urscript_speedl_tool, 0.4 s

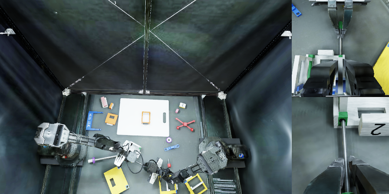R 15 1233 91, -78 50 38, 44 0 90, 4. L -63 1187 129, 47 85 -22, -44 1 -90, 9. Camera 1254, 2 91 42, 100 -3 0

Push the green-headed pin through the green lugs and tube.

speedl(in_tool([0.006, 0.003, 0.011, 0.00, 0.00, -0.02]), a=5) # right
rq_move(255) # right
speedl(in_tool([0.000, 0.000, -0.001, 0.00, 0.00, 0.00]), a=5) # left
rq_move(255) # left
